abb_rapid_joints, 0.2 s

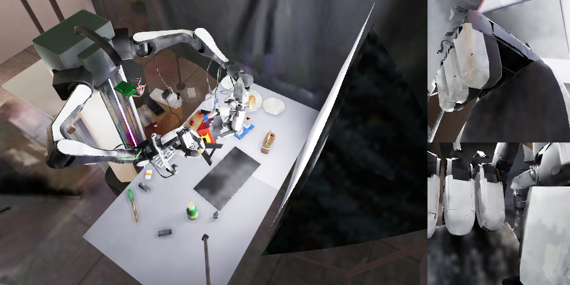R joints -40 -58 46 0 77 -121, 469 -87 269, 72 49 -49, -21 -52 -83, 18, tips 34 91 71, 35 46 75, 22 74 4, 40 70 -7, 51 71 -24. L joints 8 -70 99 -32 61 35, 424 101 181, -42 -91 5, 51 -28 -82, 81, tips 30 -121 86, 32 -14 90, 20 -70 21, 33 -71 6, 48 -69 -7. Camera 799 -554 1161, -28 49 -83, 87 50 0
T_ROB_R: MoveAbsJ [-40.3,-58.0,45.9,0.3,76.8,-120.8], vmax, fine, tool0;
T_ROB_R: g_MoveTo 17.9;
T_ROB_R: Set_thumb [33.6,91.4,70.6];
T_ROB_R: Set_index [35.1,46.4,75.5];
T_ROB_R: Set_middle [22.3,74.3,4.5];
T_ROB_R: Set_ring [39.7,70.2,-7.0];
T_ROB_R: Set_little [51.3,71.3,-23.7];
T_ROB_L: MoveAbsJ [8.1,-70.1,98.7,-32.2,60.9,35.5], vmax, fine, tool0;
T_ROB_L: g_MoveTo 81.2;
T_ROB_L: Set_thumb [29.9,-121.2,85.8];
T_ROB_L: Set_index [32.1,-14.0,89.6];
T_ROB_L: Set_middle [19.6,-69.9,20.8];
T_ROB_L: Set_ring [32.8,-70.7,6.2];
T_ROB_L: Set_little [47.8,-69.3,-7.2];

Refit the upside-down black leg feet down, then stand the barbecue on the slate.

T_ROB_R: MoveAbsJ [-39.6,-57.0,41.1,11.2,73.7,-125.9], vmax, fine, tool0;
T_ROB_R: g_MoveTo 0.0;
T_ROB_R: Set_thumb [33.6,91.5,70.7];
T_ROB_L: MoveAbsJ [5.9,-70.2,94.1,-23.4,54.9,32.1], vmax, fine, tool0;
T_ROB_L: g_MoveTo 36.8;
T_ROB_L: Set_index [32.1,-13.9,89.6];
